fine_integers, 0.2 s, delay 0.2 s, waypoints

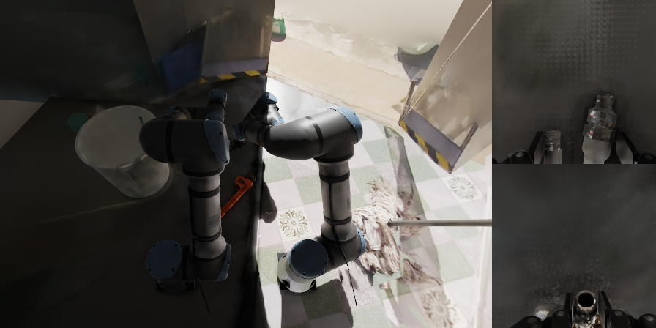R 589 24 38, -20 52 -83, -98 -10 18, 27. L 583 158 24, -20 24 -95, 98 10 -18, 71. Camera -194 -13 1056, 55 -2 -83, -1 -100 2
58874,2423,3766,-20218,19242,7692,2715,58328,15814,2358,-19251,-20757,-571,7118

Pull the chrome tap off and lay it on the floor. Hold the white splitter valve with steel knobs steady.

58706,2461,3464,-20085,19294,7776,36,58343,15837,2322,-19165,-20788,-507,2560
